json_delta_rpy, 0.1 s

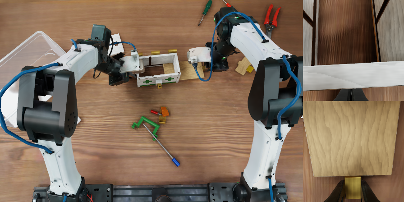R 439 -186 15, 0 16 -99, 100 7 1, 17. L 403 92 19, 3 -57 -82, -100 -6 0, 0. Camera 62 27 786, 31 0 -95, -2 -100 0

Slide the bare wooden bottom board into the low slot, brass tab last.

{"right": {"position": {"x": 0.5, "y": -0.4, "z": -0.7}, "rotation": {"roll": 1.5, "pitch": 0.3, "yaw": 0.6}, "grip": 0.15}}
